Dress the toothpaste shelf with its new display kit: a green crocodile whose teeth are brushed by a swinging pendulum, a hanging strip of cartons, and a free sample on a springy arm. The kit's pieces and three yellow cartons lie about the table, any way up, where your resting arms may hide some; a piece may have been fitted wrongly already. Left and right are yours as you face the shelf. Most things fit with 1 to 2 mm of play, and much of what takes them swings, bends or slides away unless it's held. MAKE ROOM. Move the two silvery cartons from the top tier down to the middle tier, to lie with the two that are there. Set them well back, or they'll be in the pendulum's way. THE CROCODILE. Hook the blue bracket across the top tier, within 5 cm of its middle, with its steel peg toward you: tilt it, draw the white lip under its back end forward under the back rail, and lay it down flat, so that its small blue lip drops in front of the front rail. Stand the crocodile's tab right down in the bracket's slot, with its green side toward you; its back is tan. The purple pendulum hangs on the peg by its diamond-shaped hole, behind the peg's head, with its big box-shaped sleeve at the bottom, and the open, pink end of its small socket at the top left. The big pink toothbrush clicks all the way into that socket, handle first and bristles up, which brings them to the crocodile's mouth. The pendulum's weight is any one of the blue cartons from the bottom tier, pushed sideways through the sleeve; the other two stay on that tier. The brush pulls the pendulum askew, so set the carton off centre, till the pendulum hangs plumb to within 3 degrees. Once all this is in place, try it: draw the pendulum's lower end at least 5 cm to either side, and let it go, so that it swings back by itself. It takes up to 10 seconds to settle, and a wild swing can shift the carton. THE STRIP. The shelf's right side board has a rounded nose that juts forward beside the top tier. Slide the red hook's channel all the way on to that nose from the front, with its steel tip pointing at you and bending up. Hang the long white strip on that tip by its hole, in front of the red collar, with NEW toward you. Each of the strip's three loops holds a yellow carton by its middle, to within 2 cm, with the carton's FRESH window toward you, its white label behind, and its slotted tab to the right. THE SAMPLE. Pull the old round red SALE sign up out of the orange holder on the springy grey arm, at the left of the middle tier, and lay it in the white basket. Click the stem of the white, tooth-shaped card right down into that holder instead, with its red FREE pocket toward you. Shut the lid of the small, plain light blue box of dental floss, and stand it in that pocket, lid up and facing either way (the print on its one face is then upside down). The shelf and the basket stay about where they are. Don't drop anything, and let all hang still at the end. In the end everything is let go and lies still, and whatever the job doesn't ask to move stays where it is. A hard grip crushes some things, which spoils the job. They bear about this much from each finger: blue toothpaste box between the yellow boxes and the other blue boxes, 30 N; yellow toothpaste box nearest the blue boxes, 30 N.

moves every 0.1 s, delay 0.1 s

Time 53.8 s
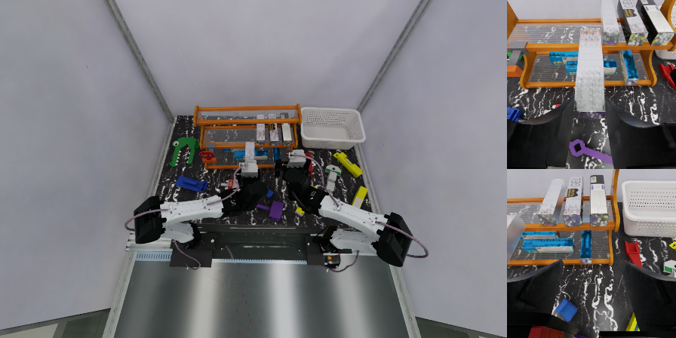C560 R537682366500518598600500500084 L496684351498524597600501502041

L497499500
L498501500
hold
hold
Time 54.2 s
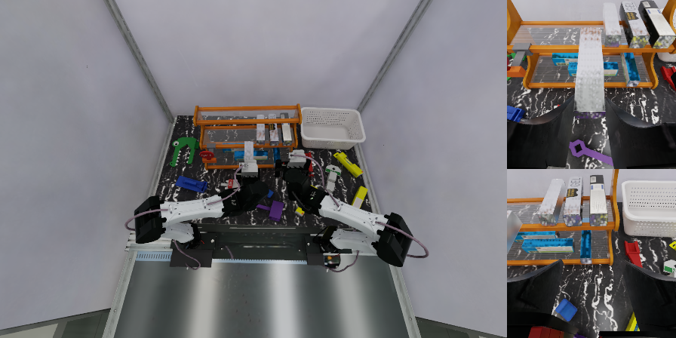C560 R538682366500518598600500500084 L496683351496524597600501504041

hold
L500500515501500500490
L500499530501501500490
L502499543502502499490
L502499539501504499490
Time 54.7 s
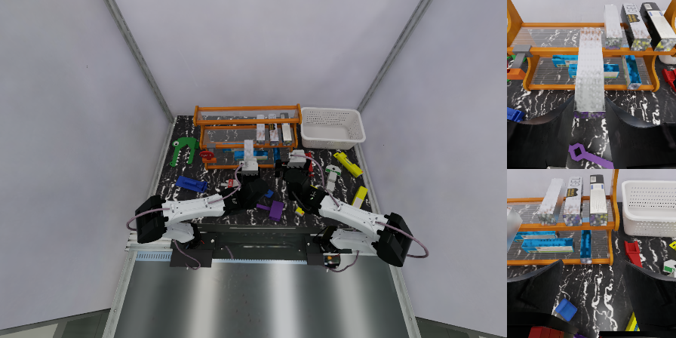C560 R538682366500518598600500500084 L495683355494523597600502506041

L507499538501506499490
L510499539501508498490
L509499541501507498490
L507498546502506498490
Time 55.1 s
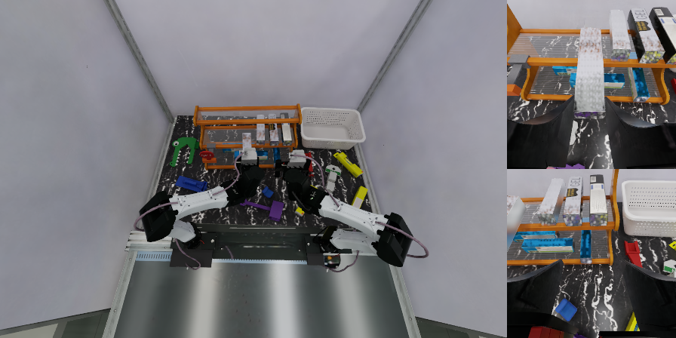C560 R538682366500518598600500500084 L494685366492524597600503508041

L508495546502507497490
L510493542503507497490
L509492544503507497490
L508492545503507497490
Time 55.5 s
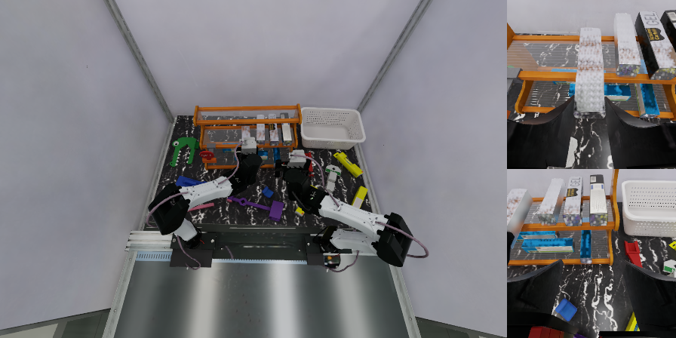C560 R538682366500518598600500500084 L493688379491525596600504509041

L508492543503507497490
L506492542504506497490
L507492538504506497490
L507491535505506496490
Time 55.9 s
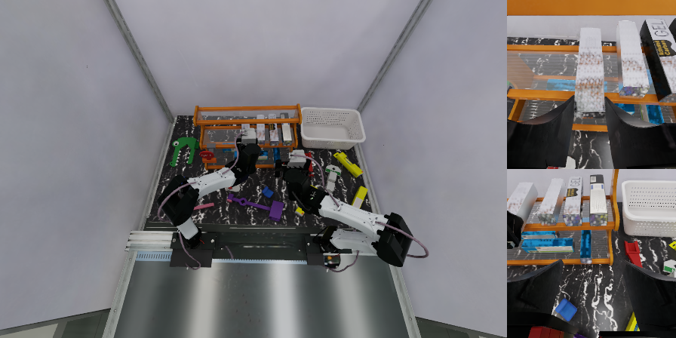C560 R538682366500518598600500500084 L492690391490526596599504509041

L507490527505506496490
L506493521505506496490
L507495516505506497490
L507496514505505497490
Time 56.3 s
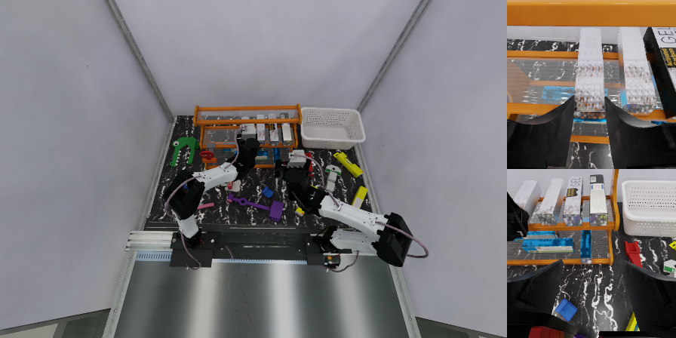C560 R538682366500518598600500500084 L492692398490526596600504509041

L507496513505505497490
L506497511504505497490
L505499510503505498490
L504501509503505498490
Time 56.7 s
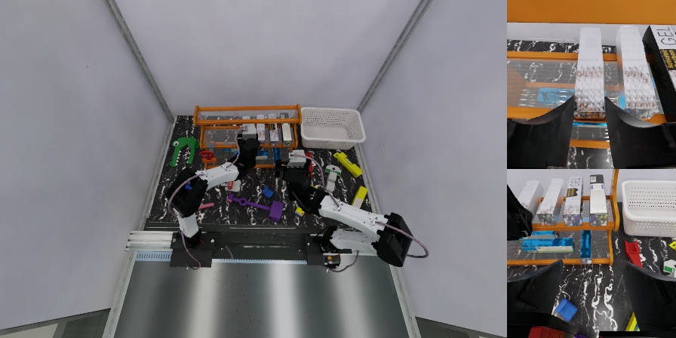C560 R538682366500518598600500500084 L493693400491525596600502509041

L503503509502505499490
L503503508502505499490
L503502506501505500490
L503502505501505500490
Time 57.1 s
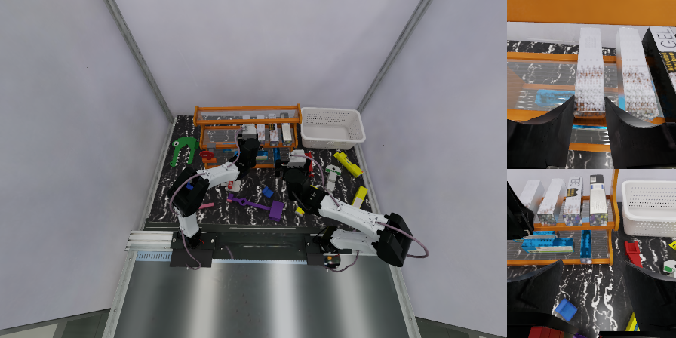C560 R538682366500518598600500500084 L493694401491524597600501509041

L502502505501505500490
L502502505501505500490
L502502505501505500490
L502502504501505500490
L502502504501505500490
L502502503500505500490
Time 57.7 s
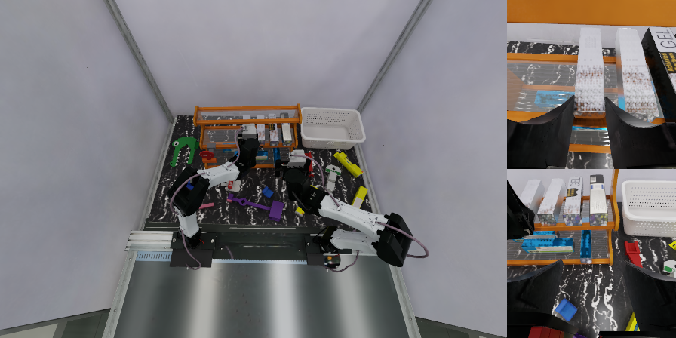C560 R538682366500518598600500500084 L493694401491523597600501509041

L503502502500504500490
L503502502500504500490
L503502502500504500490
L503502502500504500490
L503502502500504500490
L503502502500504500490
L503502502500504500490
L502501502500503500490
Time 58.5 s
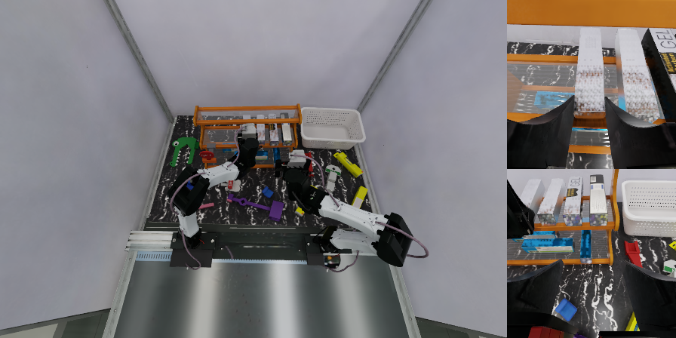C560 R538682366500518598600500500084 L493694402492523597600501508041

L501502501
L501501500
L501501499
L501502499
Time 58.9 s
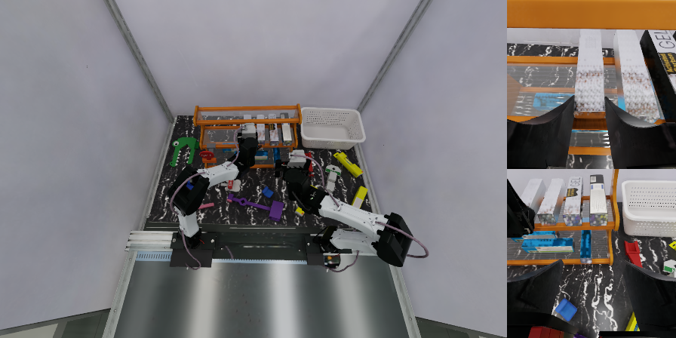C560 R538682366500518598600500500084 L493694402494523597600501506041

L501501499
L501502499
L501501499
L501502499
L501501499
L501502499500501500518
L501502499500501500518
L501501499500501500518
L500503498
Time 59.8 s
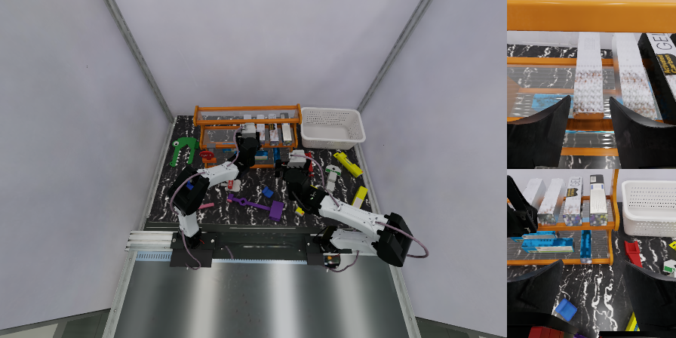C560 R538682366500518598600500500084 L494693403495522597600500505057

L499505498
L499505498
L498505498
L498505498
L498505498
L499503483
L499502468499499501500
L500501468
R486500503501492501460 L501491462
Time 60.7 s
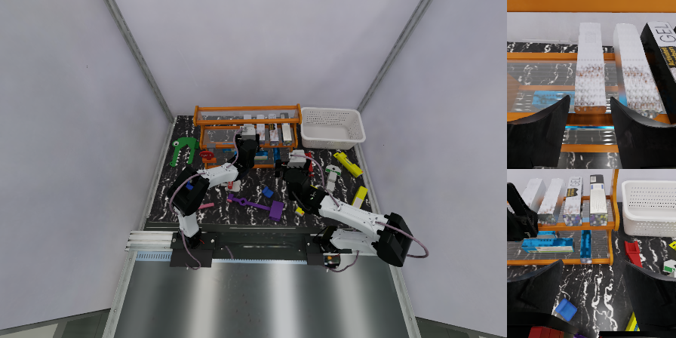C560 R538682366500518598600500500084 L493696400495524597600502505058

R471500506501485502460 L502484459501499499500
R458500508502478503462 L489486455498498499500
R451500510502475502489 L478486454495497500500
R458499509502478502493 L475489464495496500500
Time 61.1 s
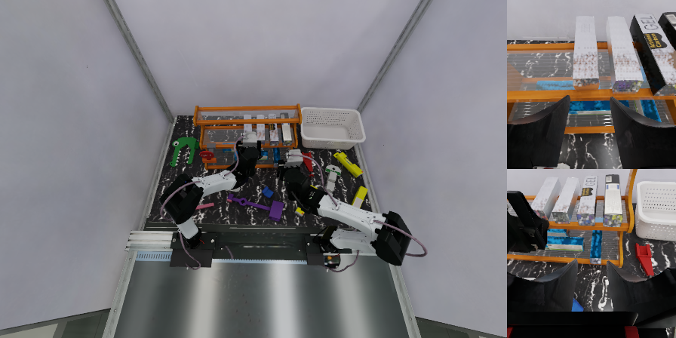C560 R530683367488518598599502512038 L495692389498523597600502502058

R462495509503480503500 L468491469494495501500
R464490509504481504500 L465496471492495502500
R461488510505480504500 L459499469489495503500
R469487509505484504500 L466500475491496502500
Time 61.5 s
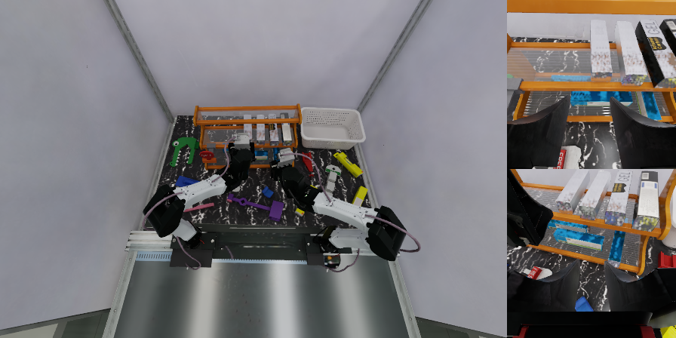C560 R520686368470519593595503530035 L487685381496525597600500504058

R467483509506484505500 L464499475491496502500
R465478510506483506500 L463503474490497503500
R460477512507481507500 L459504470488497504500
R468478511506485506500 L468504475490498503500
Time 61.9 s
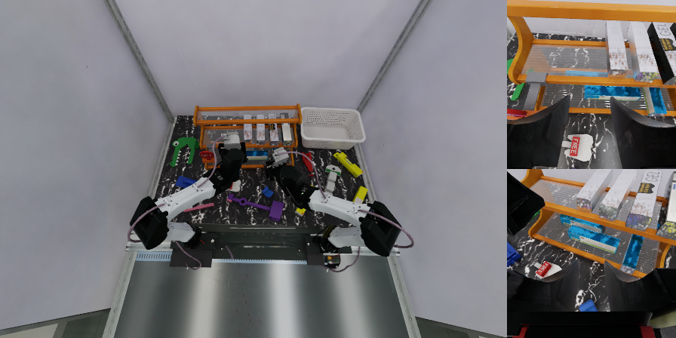C560 R512688368457519588590503543035 L478680376493529595600499507058

R467477510507484506500 L468502474490498502500
R465476509507483506500 L468504474489499502500
R461475511507481507500 L462501471488499502500
R458477511507479507500 L458496469488499501500
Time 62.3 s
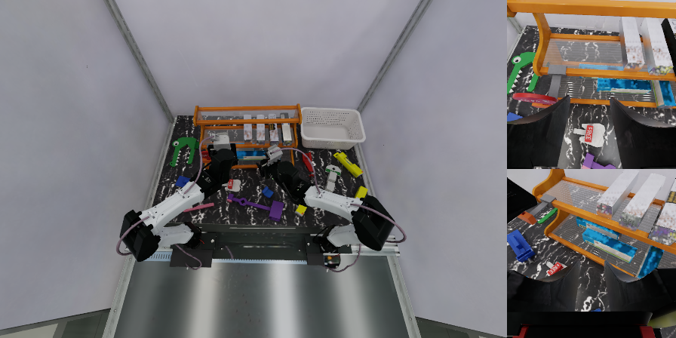C560 R504688369444518581583505556035 L468677371491534593600501509058

R458478510507478507500 L457494469488499500500
R458477509508478507500 L461495471488500500500
R459476509508478507500 L460499474488500501500
R459476508508478507500 L460502475487501502500
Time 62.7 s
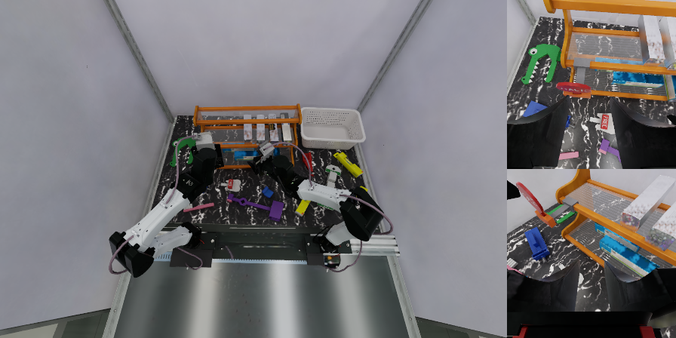C560 R493688371430516570571508570035 L455672364489540591599500512058

R460476508508478507500 L458503476487501502500
R460478508508478507500 L459502476487502502500
R461479507508478507500 L461502476487503502500
R462480507508478507500 L463502476488504501500
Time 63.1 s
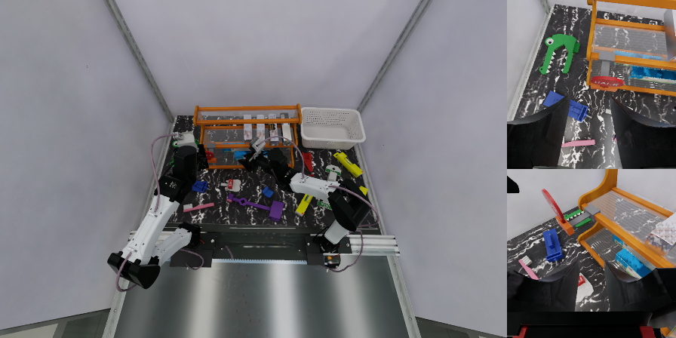C560 R482687372418513556557510582035 L439671360484548586598501518058

R463481507508478506500 L465501478488504500500
R463481507508478506500 L466500479489504499500
R464481506508478506500 L467498481490504499500
R475484505507484505500 L482500486492506499500
